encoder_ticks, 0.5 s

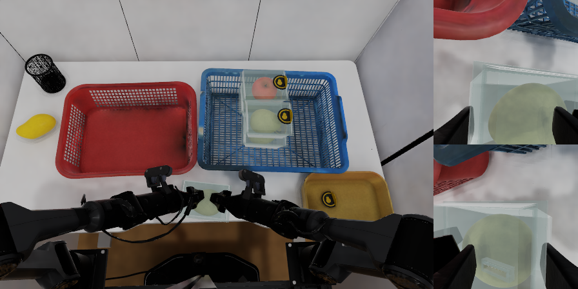R joints 56 79 -16 0 -12 68, 156 -68 92, 37 58 -72, -8 -76 -65, 52. L joints -59 87 -28 0 -5 -61, 169 19 92, 31 -56 -77, -6 -81 58, 62. Camera -21 -21 902, 39 -4 -92, -3 -100 3
2684,2946,1869,2047,1917,2827,52,1382,3034,1730,2054,1986,1352,62

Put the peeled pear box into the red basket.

2703,2863,1690,2044,2172,2845,49,1454,2849,1668,1867,2234,1595,58
